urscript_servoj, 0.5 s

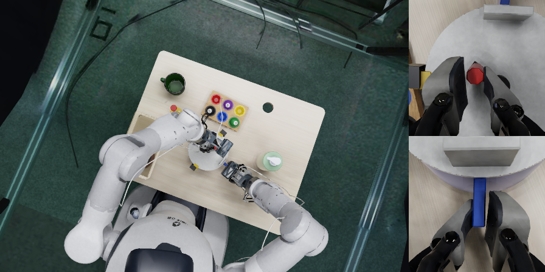R joints -153 68 91 -112 1 -3 -34, 358 -115 45, 25 72 -65, 94 -33 -1, 11. L joints 159 94 -113 -78 5 -33 20, 414 -32 100, -13 -55 -83, -97 25 -2, 15. Camera 334 -13 1535, 8 3 -100, 34 -94 0
servoj([-2.6785, 1.1868, 1.5915, -1.9601, 0.0206, -0.0562, -0.5898]) # right
rq_move(233) # right
servoj([2.7699, 1.6441, -1.9768, -1.3685, 0.0907, -0.5837, 0.3481]) # left
rq_move(225) # left

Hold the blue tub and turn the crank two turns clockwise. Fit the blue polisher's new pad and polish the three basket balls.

rq_move(255) # right
servoj([2.6838, 1.6064, -1.9850, -1.6064, 0.0880, -0.4535, 0.3438]) # left
rq_move(255) # left
